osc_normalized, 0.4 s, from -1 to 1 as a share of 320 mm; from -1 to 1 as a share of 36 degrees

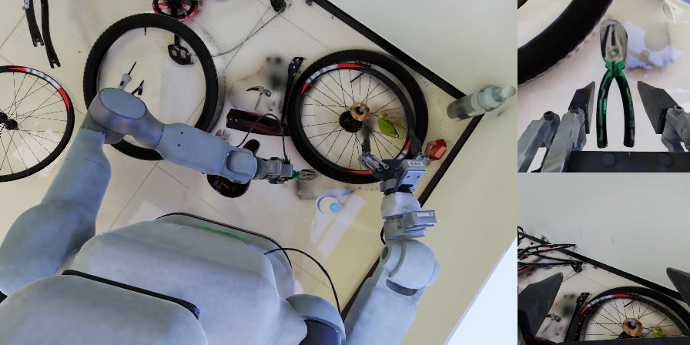R 417 -328 522, 93 25 -28, 26 -97 0, 101. L 293 -171 86, 13 -55 -83, -97 -24 0, 44. Camera 209 -73 1204, 5 1 -100, 27 -96 1

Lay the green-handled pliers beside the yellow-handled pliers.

[0.000, 0.000, 0.000, 0.000, 0.000, 0.000, -1.00, 0.004, -0.017, -0.024, 0.000, 0.000, 0.000, 0.14]
